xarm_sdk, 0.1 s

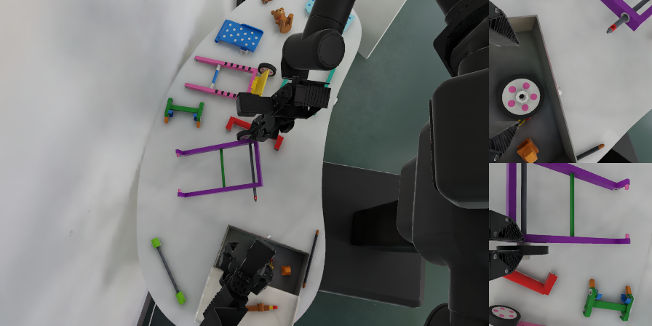R 364 -134 124, 38 12 -92, 30 -95 0, 12. L 304 189 74, -14 -39 -91, -92 38 -2, 90. Camera 329 160 963, 5 -23 -97, -98 -21 0
right.set_servo_cartesian([364.1, -134.1, 124.0, 179.9, -23.5, 17.6])
right.set_gripper_position(95)
left.set_servo_cartesian([303.6, 188.9, 74.3, -178.8, -24.7, -112.9])
left.set_gripper_position(709)

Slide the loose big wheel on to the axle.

right.set_servo_cartesian([363.9, -133.9, 124.1, 179.9, -23.5, 17.6])
right.set_gripper_position(0)
left.set_servo_cartesian([295.4, 196.3, 65.0, -179.8, -25.4, -109.9])
left.set_gripper_position(707)
